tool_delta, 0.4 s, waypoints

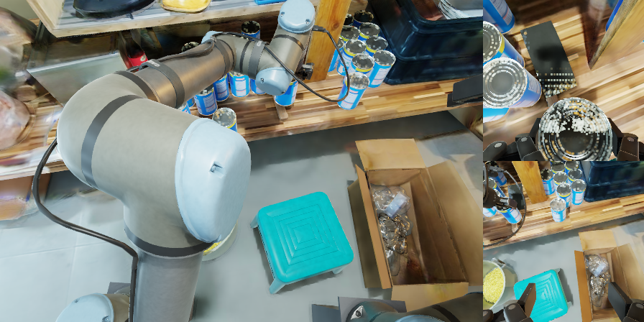R 371 348 275, 2 89 45, 100 2 -7, 87. L 125 638 622, 9 93 35, 97 0 -23, 75. Camera 763, -4 89 45, 100 4 0

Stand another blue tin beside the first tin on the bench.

L514626508479504551477
